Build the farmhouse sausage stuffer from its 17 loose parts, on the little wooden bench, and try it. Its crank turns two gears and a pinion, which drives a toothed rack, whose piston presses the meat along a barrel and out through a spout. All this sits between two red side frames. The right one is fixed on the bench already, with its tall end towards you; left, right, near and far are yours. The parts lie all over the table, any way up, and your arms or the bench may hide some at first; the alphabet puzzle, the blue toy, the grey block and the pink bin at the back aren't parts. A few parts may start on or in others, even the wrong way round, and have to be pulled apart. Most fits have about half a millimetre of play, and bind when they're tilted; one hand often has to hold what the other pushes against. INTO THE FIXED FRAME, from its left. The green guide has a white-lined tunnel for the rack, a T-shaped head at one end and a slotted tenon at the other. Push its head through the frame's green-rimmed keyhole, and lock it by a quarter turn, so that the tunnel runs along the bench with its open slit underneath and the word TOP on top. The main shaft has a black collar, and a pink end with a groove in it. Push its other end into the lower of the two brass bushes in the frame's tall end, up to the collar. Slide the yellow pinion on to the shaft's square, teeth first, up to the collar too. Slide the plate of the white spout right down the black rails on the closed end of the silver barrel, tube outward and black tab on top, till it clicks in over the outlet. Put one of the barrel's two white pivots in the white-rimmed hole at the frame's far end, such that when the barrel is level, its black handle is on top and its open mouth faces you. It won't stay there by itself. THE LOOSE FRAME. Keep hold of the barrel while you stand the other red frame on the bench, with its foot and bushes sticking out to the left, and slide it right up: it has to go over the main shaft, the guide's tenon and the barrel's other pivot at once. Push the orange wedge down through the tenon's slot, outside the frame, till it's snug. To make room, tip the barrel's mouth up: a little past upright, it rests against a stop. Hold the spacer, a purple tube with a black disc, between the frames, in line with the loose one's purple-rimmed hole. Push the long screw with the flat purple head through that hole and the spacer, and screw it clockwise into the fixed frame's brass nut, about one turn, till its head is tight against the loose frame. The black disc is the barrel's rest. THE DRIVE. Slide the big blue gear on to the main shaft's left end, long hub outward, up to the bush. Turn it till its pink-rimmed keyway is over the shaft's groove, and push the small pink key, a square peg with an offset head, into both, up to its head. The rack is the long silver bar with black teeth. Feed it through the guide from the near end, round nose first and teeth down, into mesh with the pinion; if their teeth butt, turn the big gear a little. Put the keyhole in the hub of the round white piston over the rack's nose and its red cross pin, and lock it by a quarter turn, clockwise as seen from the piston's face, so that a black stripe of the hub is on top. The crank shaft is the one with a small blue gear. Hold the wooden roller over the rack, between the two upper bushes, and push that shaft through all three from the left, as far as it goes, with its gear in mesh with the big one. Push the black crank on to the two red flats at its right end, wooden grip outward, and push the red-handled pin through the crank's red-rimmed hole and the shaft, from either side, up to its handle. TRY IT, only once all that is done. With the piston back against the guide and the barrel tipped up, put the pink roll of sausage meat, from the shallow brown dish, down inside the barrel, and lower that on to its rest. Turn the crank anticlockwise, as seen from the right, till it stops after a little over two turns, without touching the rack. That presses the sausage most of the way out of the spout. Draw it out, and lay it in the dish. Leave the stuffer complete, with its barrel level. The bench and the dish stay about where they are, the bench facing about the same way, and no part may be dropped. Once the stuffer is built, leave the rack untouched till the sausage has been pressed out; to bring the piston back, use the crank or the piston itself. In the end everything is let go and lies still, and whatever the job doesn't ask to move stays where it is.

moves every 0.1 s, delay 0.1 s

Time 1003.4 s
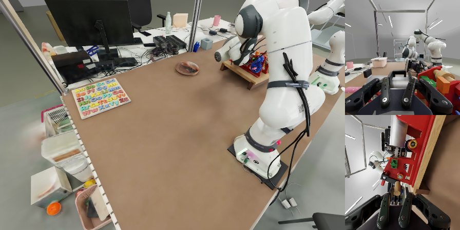C550 R712631505432506427491598517041e837540561 L663613520584500554554499416052e593534396

R529495524497499498500 L457464504479494487494
R519495512497498498500 L458460509477492486494
R511496501497497498500 L459459513477491485490
R507497496497496498500 L464462514477492485500
R506497496497497498500 L477475513476493486500
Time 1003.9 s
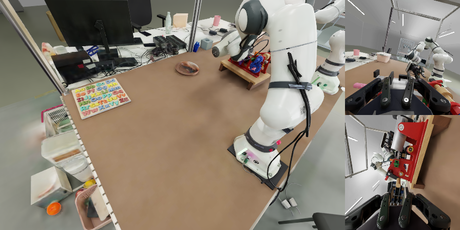C550 R719631513431506428491598517041e844537557 L652604524580501560558471424044e592529392

R505498497497497498500 L486484514476494485500
R500500500500500500500 L500500500500500500500
L500500500500500500500
L501501499
hold
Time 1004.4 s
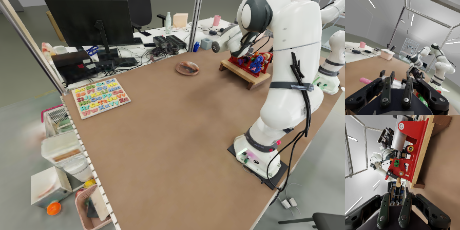C550 R719631513431506428490598517041e844537557 L648601527577504564559457431041e592527389

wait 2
L496499505493499495506
L491498510486499491506
L487497515480498488500
L484497519477498488500
L484499520476498488500
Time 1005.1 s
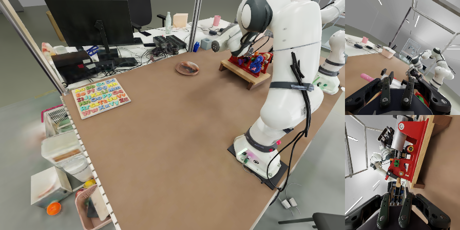C550 R719631513431506428490598517041e844537557 L646600528576506565556444439048e592527389

L484501521476498488500
L486504522476498487500
L486506522476498487500
L486508523476497487500
L486508523476496487500
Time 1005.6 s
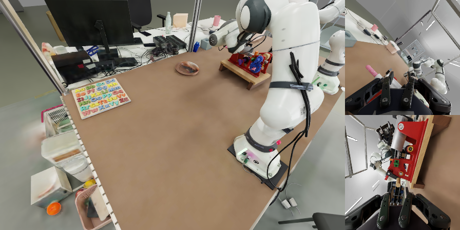C550 R719631513431506428491598517041e843536557 L640600534574512566547420462048e592528391

L486509523476495488500
L486510523477495488500
L485517523477494488500
L485525524478493488500
L485536523479492488500
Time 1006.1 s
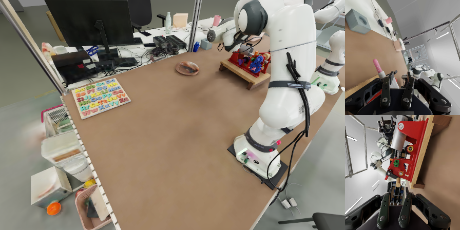C550 R719631513431506428491598517041e843536557 L635603540572519567534406491048e593532394

L487542522481492489500
L489539519484493491500
L491534517488495493500
L492528516490496495500
L492523514492496496500
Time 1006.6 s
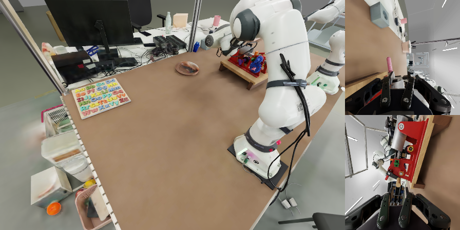C550 R719631513431506428491598517041e843536557 L631616544568525569522403513048e592539399

L493519513493497497500
L494516512495497497500
L494513511496498498500
L495512510496498498500
L495511510496498498500
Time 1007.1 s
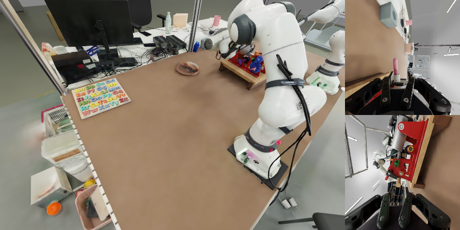C550 R719631513431506428491598517041e843536557 L630623546566526570517404520048e592543401

L495510510496498499500
L495510510497498499500
L495507509
L496504508
L496502508
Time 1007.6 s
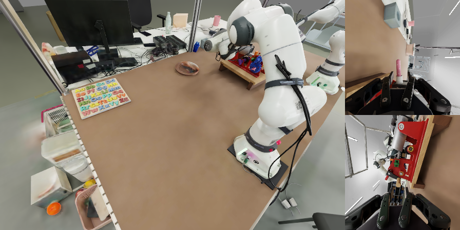C550 R719631513431506428491598517041e843536557 L630626547565527571515404524048e592545403

L496501508
L496501507
L496501507
L496501507
L496501507
L496501507
L496501507
L497502506
L499502504
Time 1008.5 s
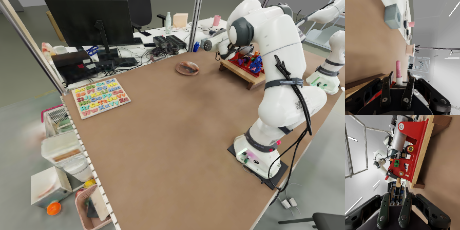C550 R719631513431506428491598517041e843536557 L629626548565527571514404524048e592545403

L500502502
L500502501
hold
hold
hold
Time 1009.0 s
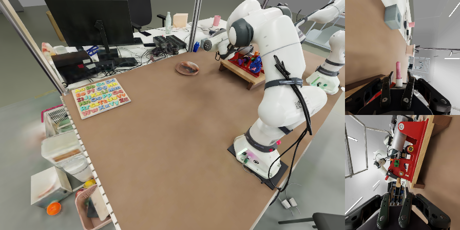C550 R719631513431506428491598517041e843536557 L629626549565527571514404524048e592546403

hold
hold
hold
hold
L507508505499500501500
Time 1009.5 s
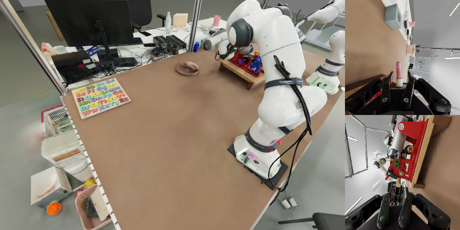C550 R719631513431506428491598517041e843536557 L629626549565528571514404525048e593547404

L513514510
L513514510
L514514513
L512511514499500500500
L510509515
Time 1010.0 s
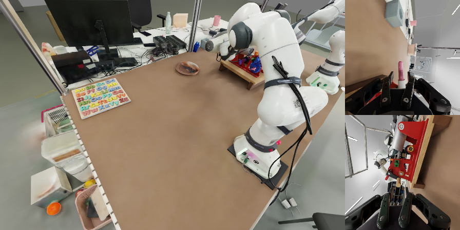C550 R719631513431506428491598517041e843536557 L633631551565530570516405526048e595550406

L506505512
L505504511
L504503510
L504502510
L504502510
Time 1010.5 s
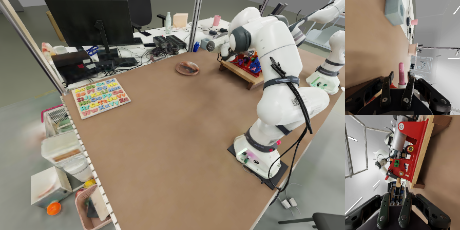C550 R719631513431506428491598517041e843536557 L637633554565530570516405527048e597555408

L503502508
L503502508
L503503508
L501502506
L500501504
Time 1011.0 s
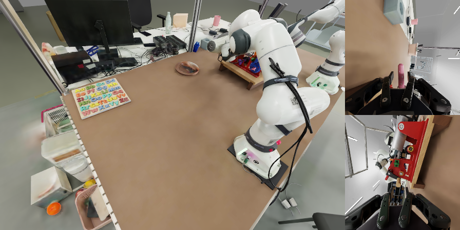C550 R719631513431506428491598517041e843536557 L639634557565530570516405526048e599557410

L499500503
L498500502
L498500502
L498500501
hold
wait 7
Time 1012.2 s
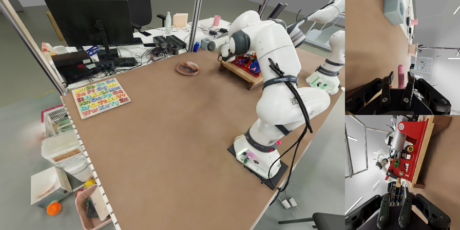C550 R719631513431506428491598517041e843536557 L638634558565530570516405526048e599558410

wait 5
L501499501
L501498501
L501499501500500500460
L501499501500500501460
L502500500500500501460
L502500500500500501466
L502500500500500500476
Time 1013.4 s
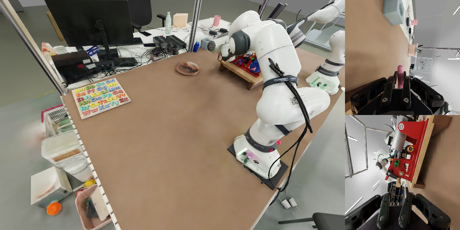C550 R719631513431506428491598517041e843536557 L638633558565530570516405526021e599559410

L502500500500500500481
L502500500500500500481
L502500500500500500481
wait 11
L499501502
L498501505
L496501508
L493502510
L489503515
L487503519
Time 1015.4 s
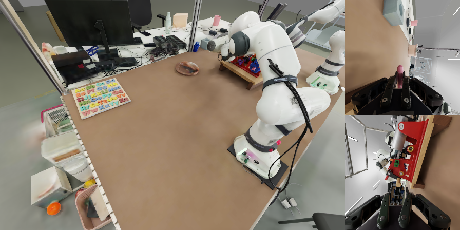C550 R719631513431506428490598517041e843536557 L638633560564530570515405527019e600560411

L489502516
L489501516
L490501515
L490500514
L492499510
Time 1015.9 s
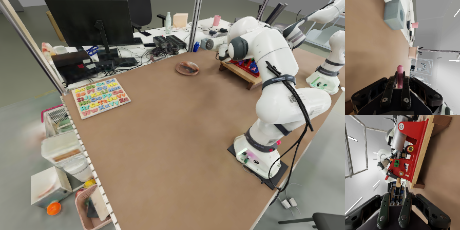C550 R719631513431506428490598517041e843536557 L634635565563531571516405528019e602566412

L493499509
L493499508501503499490
L492498509501503499490
L491498509
L490498509
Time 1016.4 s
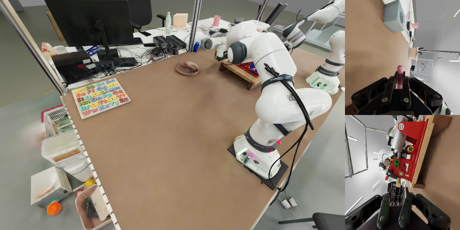C550 R719631513431506428490598517041e843536557 L633635568563531571516405527019e603572414

L492498506
L493498504
L495497502
L495497500
L495497499
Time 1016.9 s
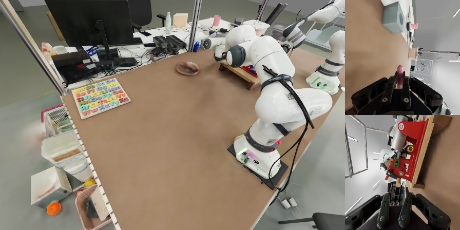C550 R719631513431506428490598517041e843536557 L632635570563531571516405527019e604576414

L495497499
L495497499
L495498498
L495498498
L495498498
L495498498
L495498498
L495498498
L495498499
L496498499
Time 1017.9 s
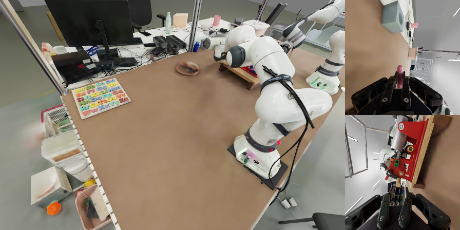C550 R719631513431506428490598517041e843536557 L632635570564531571516405527019e604577414

L497499499
L498499499
L498499499
L485502493497500505490
L471505486494500509490
L462506480492500513490
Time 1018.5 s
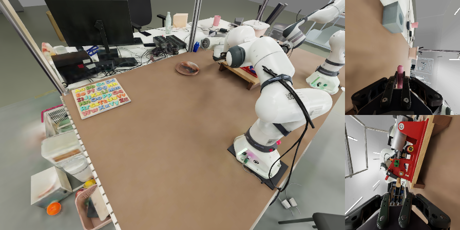C550 R719631513431506428490598517041e843536557 L630636570564532570518406527019e603577414

L457504474490500514490
L457504469488500515490
L458504466487500515490
L458506464487500516490
L459507462487501516490
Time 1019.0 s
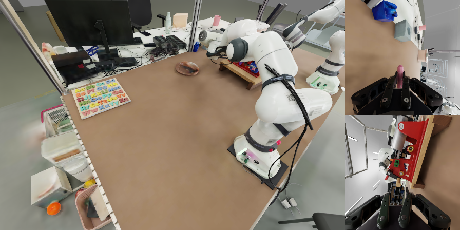C550 R719631513431506428490598517041e843536557 L614639565556550566535414536019e601570413

L461507462487501515490
L461507462487500515490
L460507462487500515490
L461507462487500515490
L460507462487500515490
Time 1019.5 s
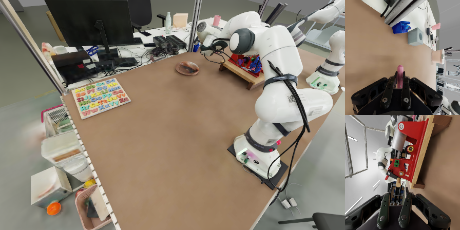C550 R719631513431506428490598517041e843536557 L597642557544569558552428546019e600562411

L460506462488499515490
L460506462488499514490
L460506462488499514490
L459505461488500514490
L460505462488500514490
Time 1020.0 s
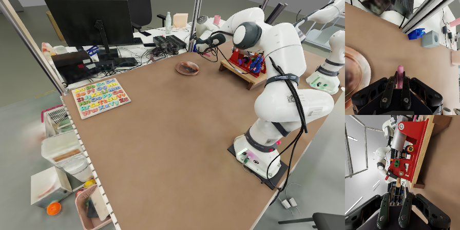C550 R719631513431506428490598517041e843536557 L581646549527583548566448554019e601558410

L460505462488500514490
L459505462488499514490
L460505463488499513490
L460505462488499513490
L459506463489499513490
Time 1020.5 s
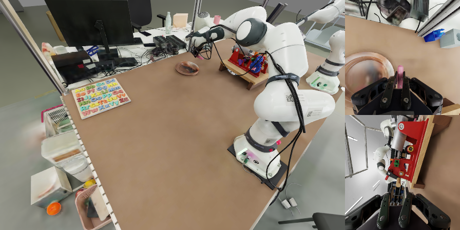C550 R719631513431506428490598517041e843536557 L565649540509593536575470559019e603557410

L461507465490499512490
L472507471492499509490
L476507474493499507490
L479508476493499506490
L479508477493499506490
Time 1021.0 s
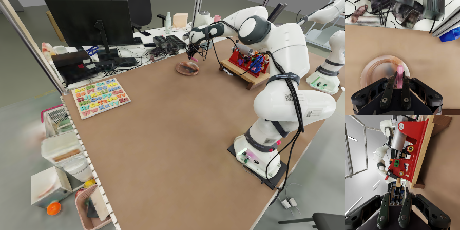C550 R719631513431506428490598517041e843536557 L554650534495596528578486561019e604556410

L481507478494499505490
L484506481495499504490
L486506482496499503490
L487505483496499502490
L488505483496499502490
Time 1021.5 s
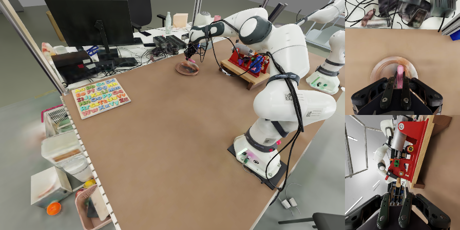C550 R719631513431506428490598517041e843536557 L548651530486596523579497562019e605557410

L488505483496499502490
L489505484496499502490
L492505485497499501490
L494504487
L495503487
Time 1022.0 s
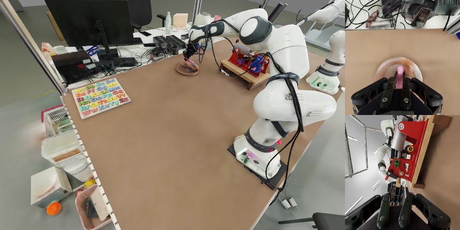C550 R719631513431506428490598517041e843536557 L545652529483596520579501561019e605558411

L495503488
L496503488
L496503488
L496503488
L496503488
L496503488
L497503489
L499502491
L501500494
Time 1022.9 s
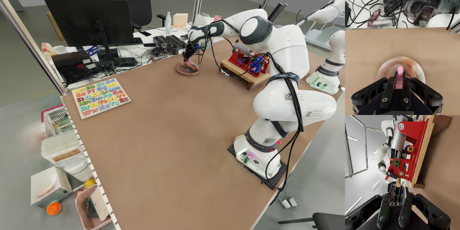C550 R719631513431506428490598517041e843536557 L543653527482597519578502562019e605558411

L502498496
L502497497
L502497497
L502497497
L502497497
L502497497
L502497497
L503497498
L503498499
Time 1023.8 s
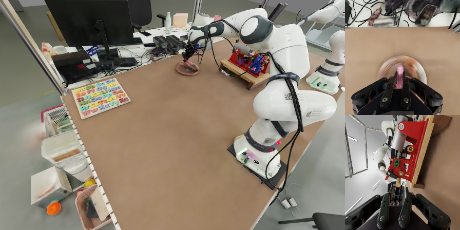C550 R719631513431506428491598517041e843536557 L543653526482597518578502563019e605557410

L504500500
L504501500
L503501500
L503500500
L502500501
L502500501
L503500501
L503500501
L502500501
L502500501
L502500501
L502500501
L503509500
L504518499
L504524498
L502525500
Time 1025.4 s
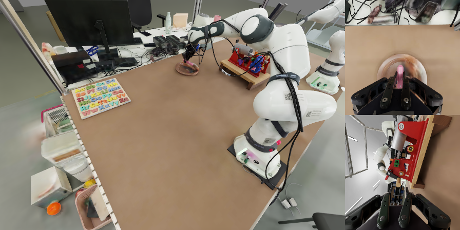C550 R719631513431506428491598517041e843536557 L544654524483597517578502563019e606557410

L500524503
L499521506503501501490
L498519507503501501490
L498517508503501501490
L497514509503501501490
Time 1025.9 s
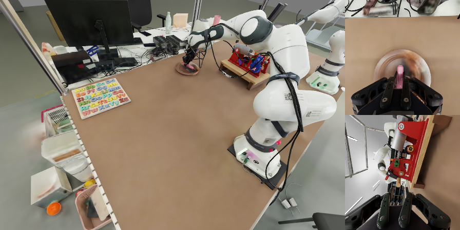C550 R719631513431506428491598517041e843536557 L545661522484597516578503563019e606558411

L497513509504501501490
L497513510504501501490
L497513510504501501490
L497514510503501500490
L497512510503501500490
